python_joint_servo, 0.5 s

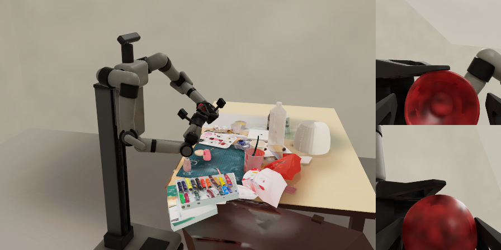R joints 4 13 -22 -94 -1 -70 -52, 364 69 286, -6 90 42, 52 -33 79, 59. L joints -18 57 -42 -100 84 7 -90, 366 74 285, -16 -84 51, -72 46 52, 77. Camera 892 -1666 861, -31 89 -34, 94 33 0
right.servo_j([0.069, 0.231, -0.384, -1.644, -0.022, -1.226, -0.902])
right.gripper.move(0.059)
left.servo_j([-0.322, 1.003, -0.730, -1.754, 1.471, 0.127, -1.562])
left.gripper.move(0.077)

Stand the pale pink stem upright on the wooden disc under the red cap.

right.servo_j([-0.016, 0.411, -0.405, -1.654, 0.050, -1.123, -0.978])
right.gripper.move(0.054)
left.servo_j([-0.259, 1.074, -0.744, -1.764, 1.348, -0.055, -1.426])
left.gripper.move(0.078)
